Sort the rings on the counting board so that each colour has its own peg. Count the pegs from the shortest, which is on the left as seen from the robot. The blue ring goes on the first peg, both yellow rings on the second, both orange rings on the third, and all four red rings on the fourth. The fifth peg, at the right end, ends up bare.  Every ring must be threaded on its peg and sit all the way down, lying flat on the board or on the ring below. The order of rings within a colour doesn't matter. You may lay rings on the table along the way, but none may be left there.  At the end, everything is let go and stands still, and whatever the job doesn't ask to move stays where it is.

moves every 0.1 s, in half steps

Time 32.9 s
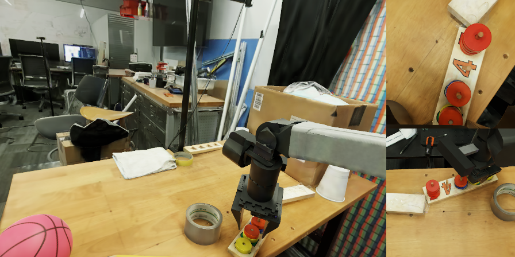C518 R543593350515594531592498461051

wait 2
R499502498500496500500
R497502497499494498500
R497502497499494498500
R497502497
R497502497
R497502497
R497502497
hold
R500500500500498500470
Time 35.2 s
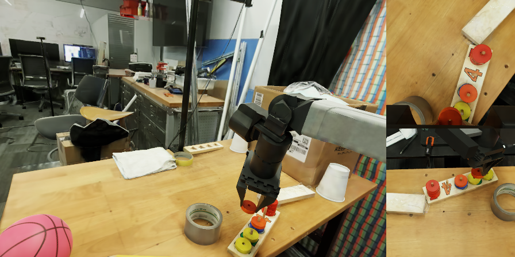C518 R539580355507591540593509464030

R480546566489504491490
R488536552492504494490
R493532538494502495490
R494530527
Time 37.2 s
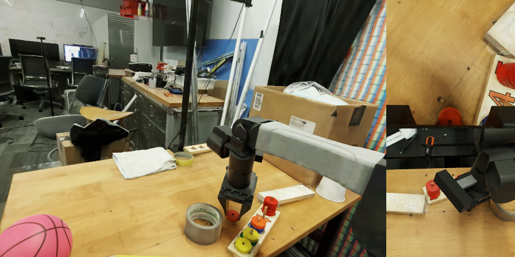C518 R535597366515594532593499462030

R500512506
R501510502
R499506498
R499502496
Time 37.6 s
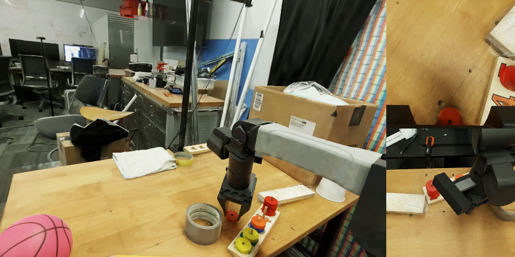C518 R535599367514594532592499462030

hold
hold
hold
R499456498509502508521
R498414501519500515521
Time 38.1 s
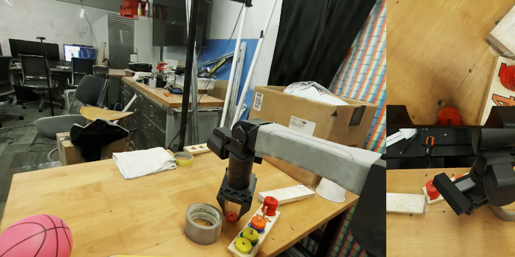C518 R535599367514594532592499462043

R502386491525500520516
R503360482530500524500
R507354467528500523500
R508368456525502520500
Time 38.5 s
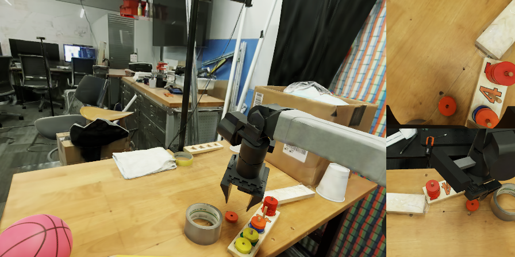C518 R536585365507591540592509462051

R507400441514502511500
R509428426503502503500
R510448422498502499500
R517458418494504495500
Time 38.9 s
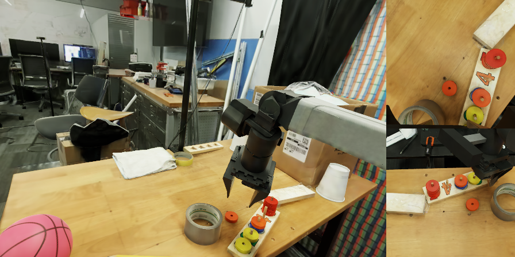C518 R534578357504591541592512464051

R518466421496504495500
R515474426497506497500
R511492438
R504508451502506499500
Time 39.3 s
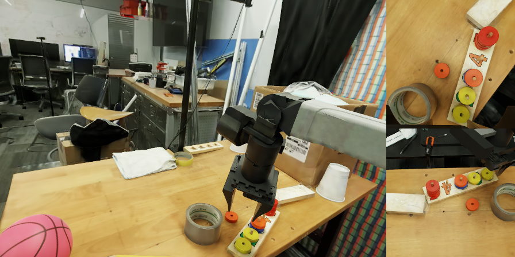C518 R535581347508593535593506463051

R509524462501506498500
R506526479504506501500
R505520488507504502500
R501504496509504503500
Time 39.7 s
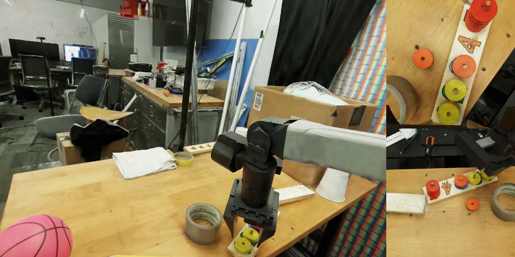C518 R537592341515595528592496462051

R494490502512504507500
R492486507515502508500
R493488506512502507500
R496486507512502507500
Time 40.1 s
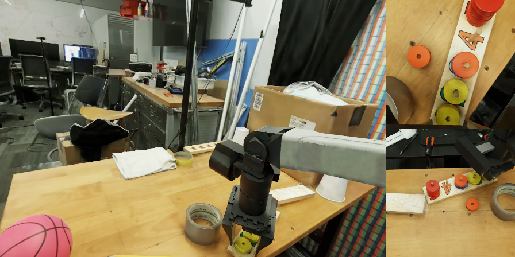C518 R537596340516595528592496462051

R496482507512502507500
R496486507512502505500
R497486505509502503500
R497492505509502502500
R497492505509502502500
R497492505509502502500
R497492505509502502500
